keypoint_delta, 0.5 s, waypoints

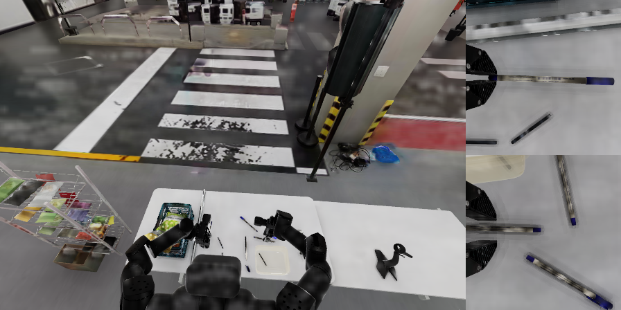R 227 1331 525, -18 98 3, 21 1 98, 26. L -170 1309 458, 0 100 4, 99 1 -15, 6. Camera 1377, 0 72 70, 100 -1 0

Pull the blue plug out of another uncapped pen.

R499500500500500496501500505 L486541499494501503506501495
